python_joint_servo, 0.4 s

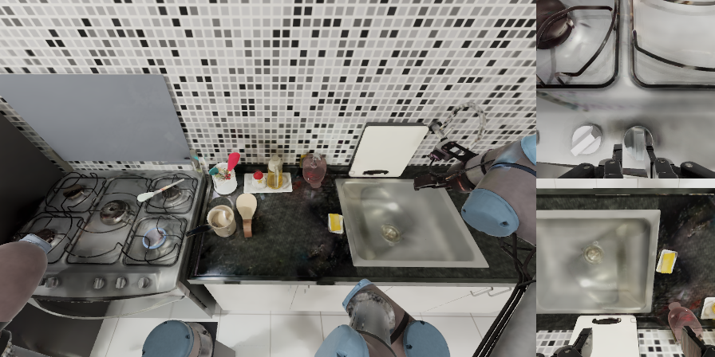R joints 45 -126 111 -95 -71 -41, 373 -397 451, 45 0 -89, 0 100 1, 87. L joints 155 -62 103 -138 -103 244, 196 924 84, 24 0 -97, 1 -100 0, 25. Camera -49 71 1006, 63 1 -78, 1 -100 0
right.servo_j([0.782, -2.197, 1.946, -1.652, -1.247, -0.721])
right.gripper.move(0.087)
left.servo_j([2.706, -1.081, 1.806, -2.402, -1.801, 4.265])
left.gripper.move(0.025)

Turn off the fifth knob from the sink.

left.servo_j([2.712, -1.055, 1.762, -2.381, -1.796, 3.763])
left.gripper.move(0.024)
